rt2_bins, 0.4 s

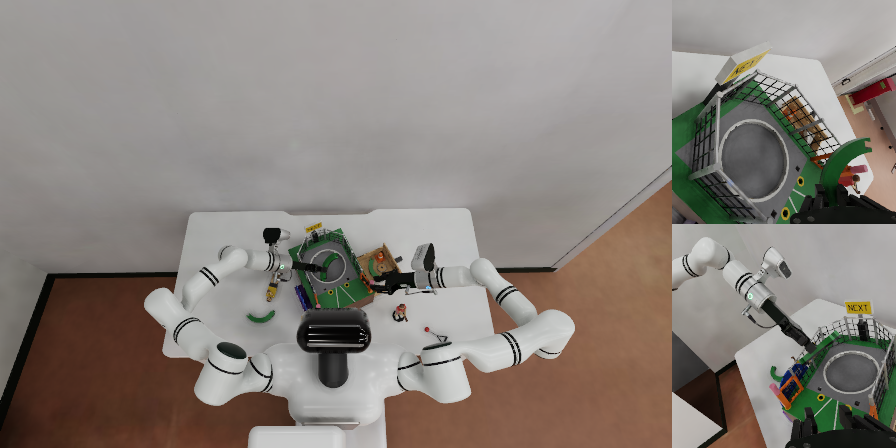R 285 -128 299, 13 83 -55, 85 -38 -37, 31. L 358 50 235, 14 -72 -68, -37 -67 64, 16. Camera -129 -25 1441, 48 2 -88, -1 -100 -2

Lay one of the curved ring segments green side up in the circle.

0 128 103 118 73 126 123 119 154 137 108 186 126 131 255
